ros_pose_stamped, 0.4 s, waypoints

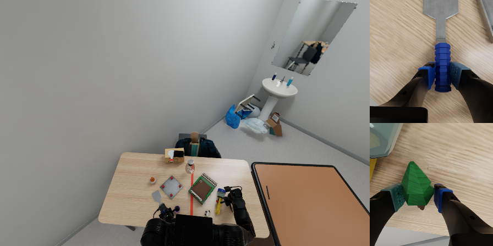R 243 -297 32, -13 -4 -99, 27 -96 0, 37. L 180 179 24, 51 35 -78, 57 -82 0, 20. Camera -75 47 1195, 70 1 -72, 4 -100 2
right_pose: {position: {x: 0.2425, y: -0.2968, z: 0.0317}, orientation: {x: 0.989, y: 0.134, z: -0.068, w: 0.009}}
right_gripper: {position: 0.0370}
left_pose: {position: {x: 0.1800, y: 0.1788, z: 0.0244}, orientation: {x: -0.900, y: -0.284, z: -0.315, w: 0.097}}
left_gripper: {position: 0.0199}

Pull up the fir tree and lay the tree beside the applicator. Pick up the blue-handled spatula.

right_pose: {position: {x: 0.2402, y: -0.3024, z: 0.0187}, orientation: {x: 0.987, y: 0.138, z: -0.077, w: 0.010}}
right_gripper: {position: 0.0000}
left_pose: {position: {x: 0.1799, y: 0.1788, z: 0.0244}, orientation: {x: -0.900, y: -0.284, z: -0.315, w: 0.097}}
left_gripper: {position: 0.0004}
